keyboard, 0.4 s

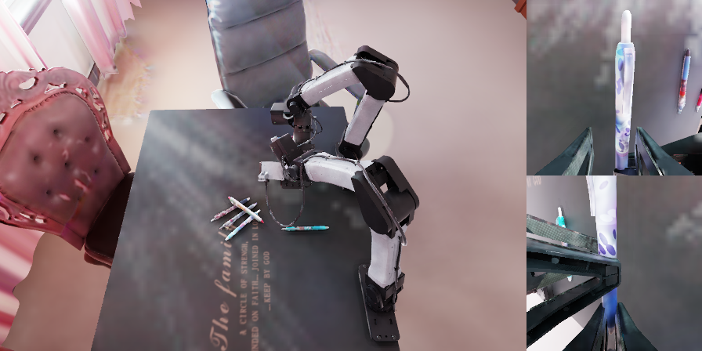R 127 875 637, 0 74 -68, -6 68 73, 10. L 84 875 618, -5 84 54, 0 -54 84, 36. Camera 948, 0 82 57, 100 0 0

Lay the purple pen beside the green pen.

R> x5 L> r1 s1
